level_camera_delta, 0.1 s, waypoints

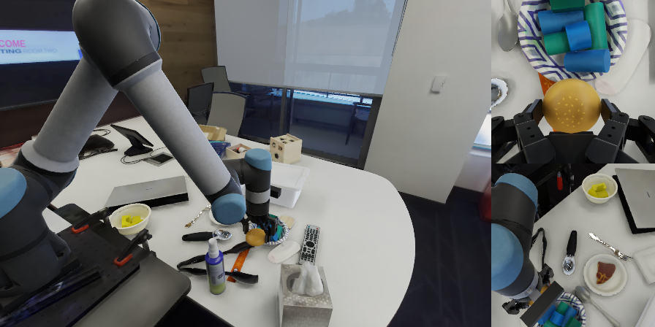R 31 574 595, -1 100 0, 86 1 -51, 70. Camera 658, 0 46 89, 100 1 0

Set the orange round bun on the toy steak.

R435509630500500499460
